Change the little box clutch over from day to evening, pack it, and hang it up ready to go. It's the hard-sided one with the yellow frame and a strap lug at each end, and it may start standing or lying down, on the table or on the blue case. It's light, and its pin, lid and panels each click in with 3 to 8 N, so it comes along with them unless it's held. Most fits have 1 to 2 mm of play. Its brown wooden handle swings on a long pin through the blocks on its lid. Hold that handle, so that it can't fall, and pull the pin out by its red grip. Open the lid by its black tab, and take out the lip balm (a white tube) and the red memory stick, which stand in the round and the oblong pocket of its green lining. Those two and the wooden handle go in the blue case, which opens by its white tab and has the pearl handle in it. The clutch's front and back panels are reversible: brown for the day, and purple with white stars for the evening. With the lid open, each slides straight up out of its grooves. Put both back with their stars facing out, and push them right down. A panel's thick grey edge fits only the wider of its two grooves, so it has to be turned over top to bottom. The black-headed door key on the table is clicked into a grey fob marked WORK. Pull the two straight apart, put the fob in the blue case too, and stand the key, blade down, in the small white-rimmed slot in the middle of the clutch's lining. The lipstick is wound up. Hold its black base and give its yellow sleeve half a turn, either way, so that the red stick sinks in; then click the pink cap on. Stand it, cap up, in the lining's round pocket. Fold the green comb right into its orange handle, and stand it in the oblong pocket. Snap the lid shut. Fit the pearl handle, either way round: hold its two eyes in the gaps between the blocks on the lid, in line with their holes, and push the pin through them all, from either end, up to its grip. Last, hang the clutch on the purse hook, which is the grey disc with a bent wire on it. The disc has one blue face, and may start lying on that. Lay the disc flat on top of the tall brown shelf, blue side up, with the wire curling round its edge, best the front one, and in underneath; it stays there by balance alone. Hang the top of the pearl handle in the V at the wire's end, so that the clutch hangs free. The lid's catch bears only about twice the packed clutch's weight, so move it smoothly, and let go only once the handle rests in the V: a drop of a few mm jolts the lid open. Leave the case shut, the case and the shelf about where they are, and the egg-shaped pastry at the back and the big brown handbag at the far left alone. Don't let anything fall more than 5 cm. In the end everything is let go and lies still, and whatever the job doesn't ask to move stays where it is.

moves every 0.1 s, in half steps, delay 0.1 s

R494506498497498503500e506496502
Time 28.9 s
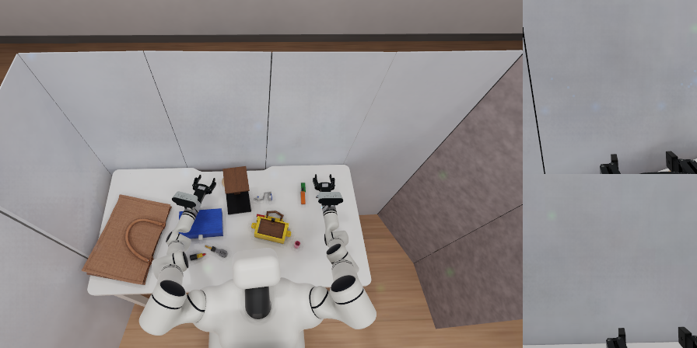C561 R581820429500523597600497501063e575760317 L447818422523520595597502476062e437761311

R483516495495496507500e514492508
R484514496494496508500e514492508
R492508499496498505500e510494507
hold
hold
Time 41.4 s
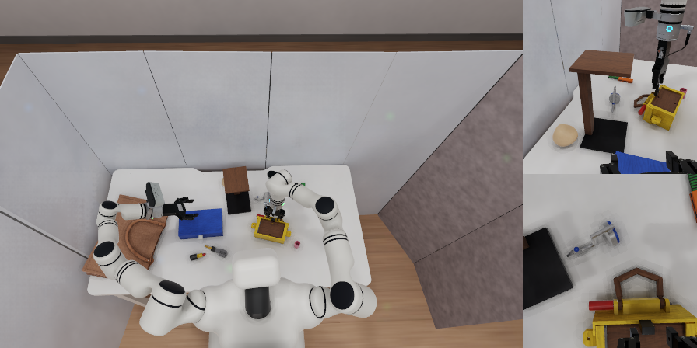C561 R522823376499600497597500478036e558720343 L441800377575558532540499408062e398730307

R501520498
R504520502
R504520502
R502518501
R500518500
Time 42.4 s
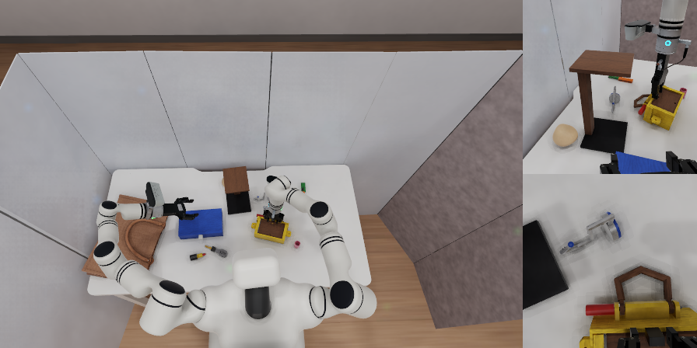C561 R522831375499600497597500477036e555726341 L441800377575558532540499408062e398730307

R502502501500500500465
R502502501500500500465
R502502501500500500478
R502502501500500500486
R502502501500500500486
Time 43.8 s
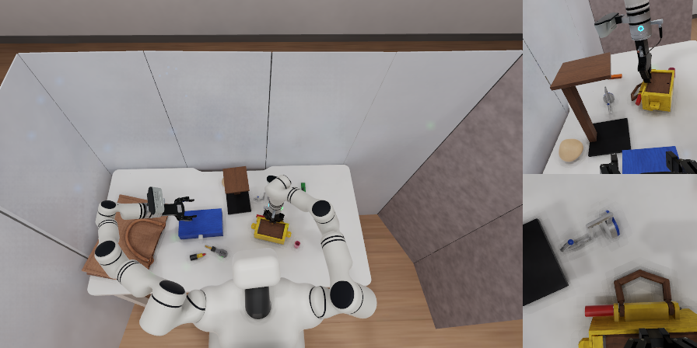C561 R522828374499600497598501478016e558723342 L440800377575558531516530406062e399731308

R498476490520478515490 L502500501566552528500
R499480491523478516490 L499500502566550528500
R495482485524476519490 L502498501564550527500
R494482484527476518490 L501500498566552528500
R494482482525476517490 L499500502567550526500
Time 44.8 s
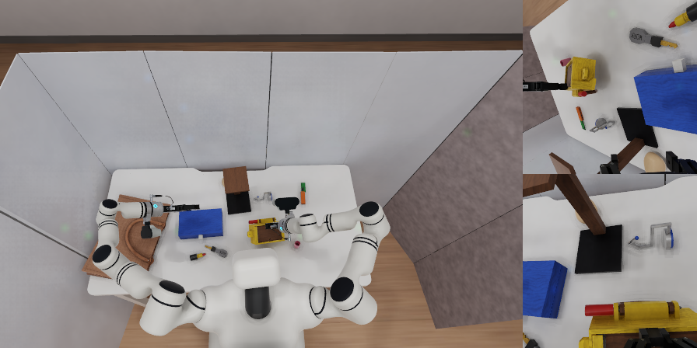C561 R518820366464588532592529525016e592719336 L441800377574560531433572520062e398731306

R498492484516490513490 L551496478498512519500
R501496483515490511490 L546500478498512521500
R495490485521486513490 L554506475493512527500
R494492484517488512490 L554496481498514521500
R497498481517490512490 L554492486500514522474
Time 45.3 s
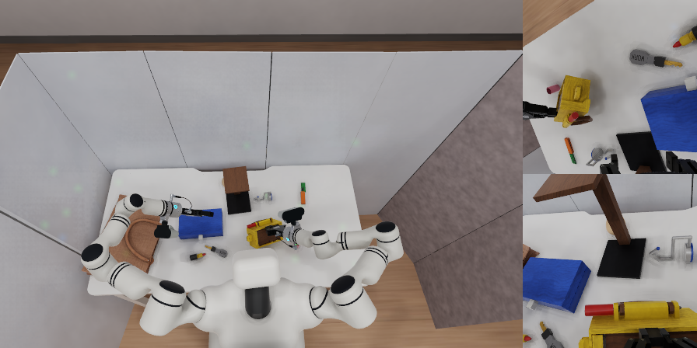C561 R517818362451577541585533541016e605730324 L455801370563575520423559524062e394722305

R491494481522488516490 L557500479495514526474
R493498480514490513490 L556492485498516519483
R497504481515492511490 L554496486500514522500
R493498486525488513490 L559500479495514526500
R496504479517492512490 L559492484498516519500
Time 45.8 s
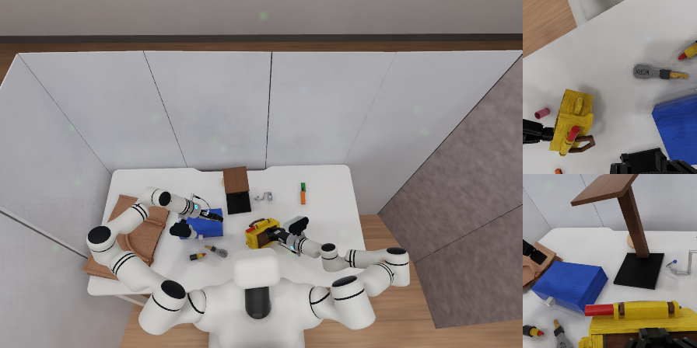C561 R515817359438562548576532556016e612741307 L467802365547588511414543527037e400713315

R495506476515492511490 L557494483498516521500
R491500481523490512490 L561502474494516525500
R492504477518492510490 L561496480497516518500
R492506473515492511490 L559498479498514521500
R489498480522490514490 L560502476495514528500
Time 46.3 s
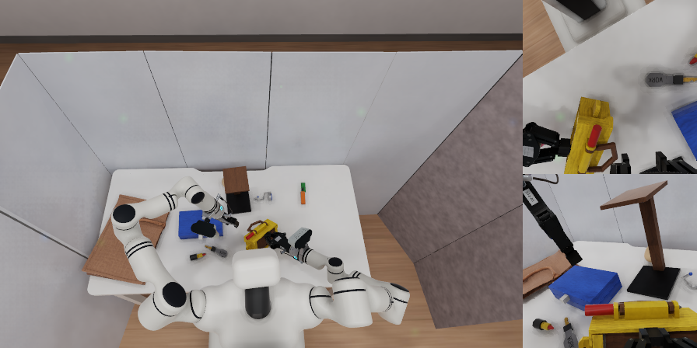C561 R515818355429548552568526568016e610753283 L480802360530595502410528535037e416707329

R488502477515492511490 L561496480496516520500
R485502474514492513490 L558498481496514520500
R486492483525490513490 L553502477494512524500
R488500482517494512490 L557498479494512519500
R484494482512494512490 L545500482495510517500
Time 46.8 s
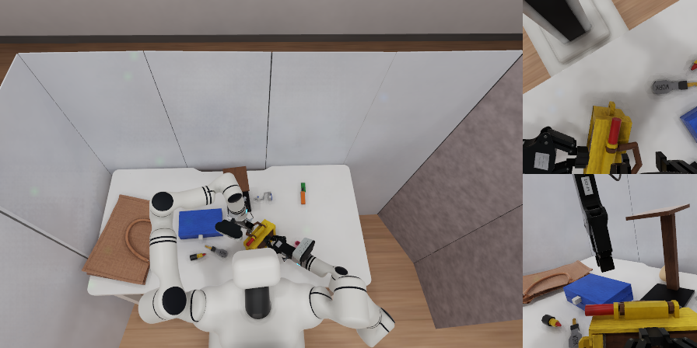C561 R514819351422532554560516578016e598762268 L494802355511599495410512543037e440705338

R491490492515494511490 L538502483496508516500
R492492492511494509490 L535500484496508514500
R492492494510496507490 L527500488498506510500
R490488498510496507490 L524500490499506508500
R492490499507498505490 L518502493499504508500
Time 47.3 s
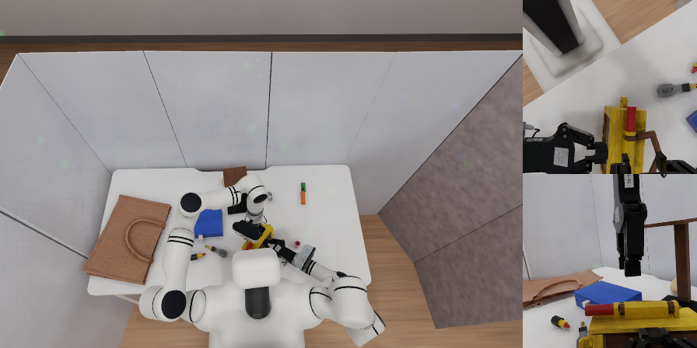C561 R512819348418522553556510582016e592765268 L502802352498600492412503547037e457706338

R494490499507498505490 L514502493499502506500
R495490496514496508490 L507500494
R492492492520492509490
R488490488520490509490
R488486493514494508490
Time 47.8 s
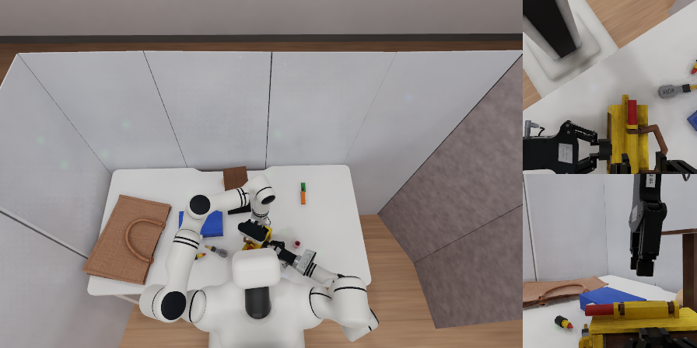C561 R512819346415514551552502586016e588767271 L504802350495599491413500549037e463706337

R493488501506498507490
R496490505e504500510
R498490506
R502492505
R504494506
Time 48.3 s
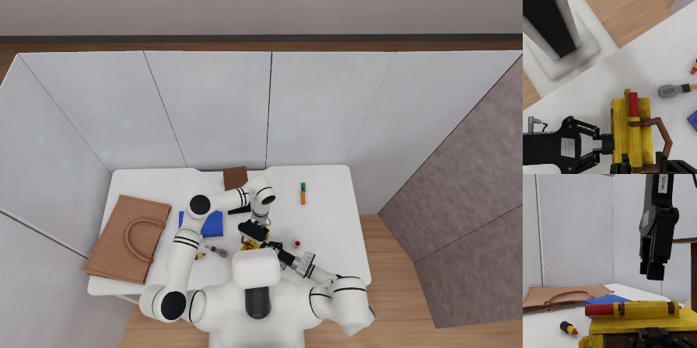C561 R510818345414509550550501587016e587769275 L504802350495599491413500549037e463706337

R497494501
R498494499
hold
hold
hold
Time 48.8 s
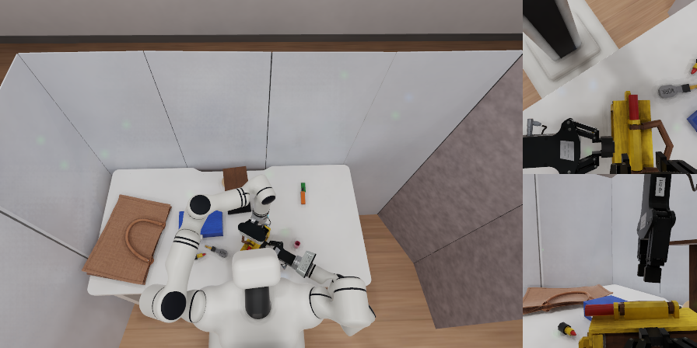C561 R511817346414509550550500587016e587768275 L504802350495599491413500549037e463707337

hold
L500520500500502500500
L499536497
L499538497
L499530497500502500500
L500518500
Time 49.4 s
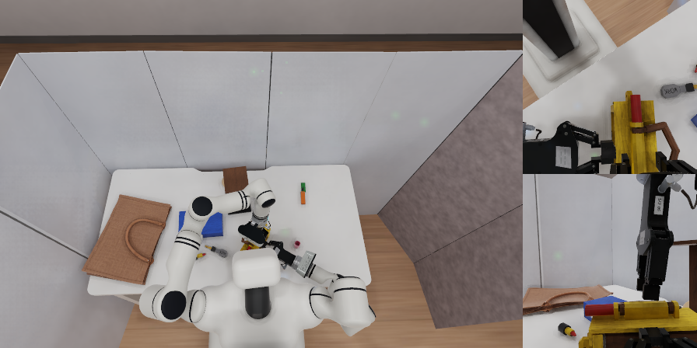C561 R510817346414508550550500587016e587768275 L504808350494599491413499550037e464709337

L501516498
L500516500
L498518499
L500516500
L500516500
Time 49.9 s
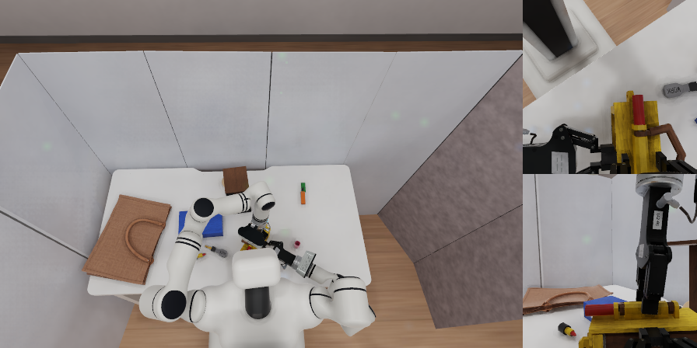C561 R510817346414508550550500587016e587768275 L504812350494599492414499550037e464712337

L500516500
L500512500
L500506500
hold
L500502500501500498464
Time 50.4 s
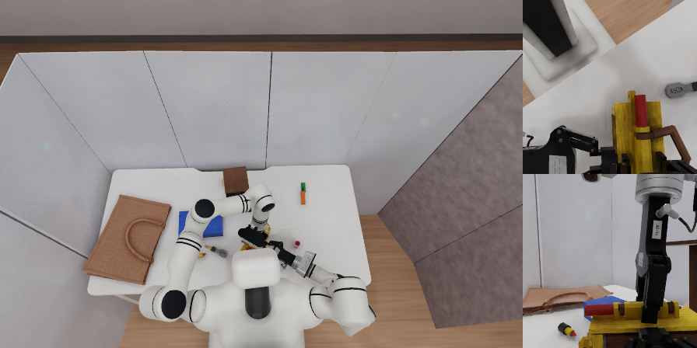C561 R510817346414508550550500587016e587768275 L504814349494599491414499550037e464713337

L502502501501500498464
L499500502500500500477
L503500499500500500485
L502500501500500500485
L502500501500500500485
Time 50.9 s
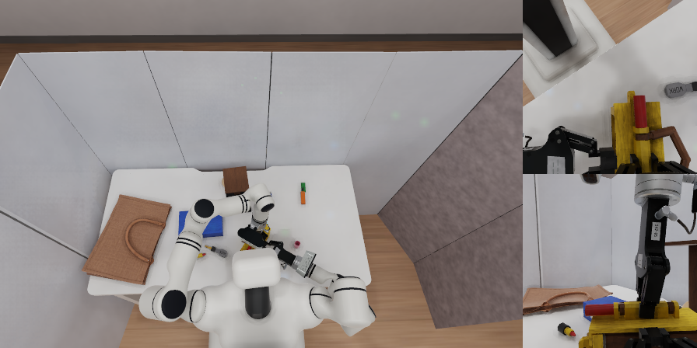C561 R511817346414508550550500586016e587768275 L504814350494599492414499550016e464714337

hold
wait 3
R500502500500500500514
R500502500500500500514
R500502500500500500511
R501506503
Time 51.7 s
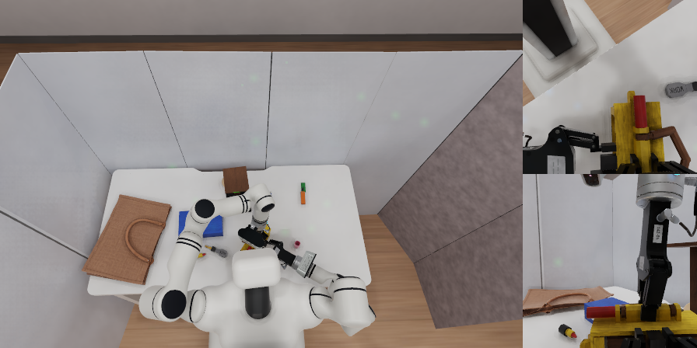C561 R510817345414508550550500587027e587768275 L504814350494599492414499551016e464714337

R501504503
hold
hold
R526498485
R552496470
R555498469
